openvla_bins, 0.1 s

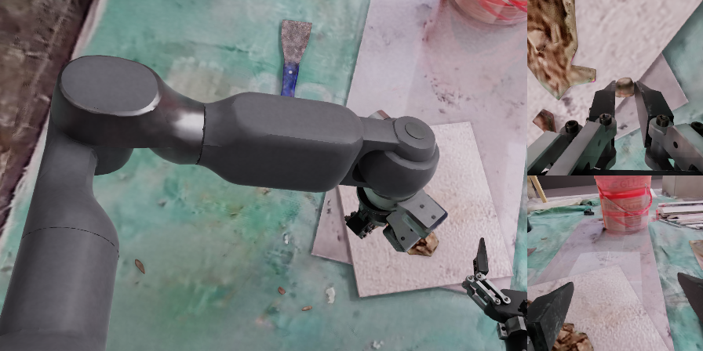R 359 100 859, 14 -79 60, 99 14 -6, 88. L 169 95 1004, 2 40 92, -75 61 -25, 17. Camera 1028, 0 -37 -93

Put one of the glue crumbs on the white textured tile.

128 128 128 128 128 128 255 131 131 130 128 128 128 0
